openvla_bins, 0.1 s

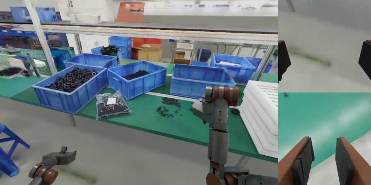R 367 163 702, 38 56 73, 64 41 -65, 23. L -458 397 863, -1 18 98, 100 -1 1, 72. Base. Camera 633, 0 -85 -53

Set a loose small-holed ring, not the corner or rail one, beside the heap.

128 128 128 128 128 128 79 128 128 128 128 128 128 255 132 128 130
